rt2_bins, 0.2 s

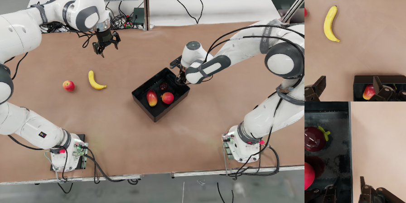R 368 -213 88, 0 -1 -100, 63 -78 0, 35. L 427 225 342, -1 0 -100, 62 -78 -1, 84. Camera -249 9 1076, 44 -1 -90, -4 -100 -1

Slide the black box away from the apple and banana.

0 128 128 128 128 128 128 145 128 128 128 127 128 128 0
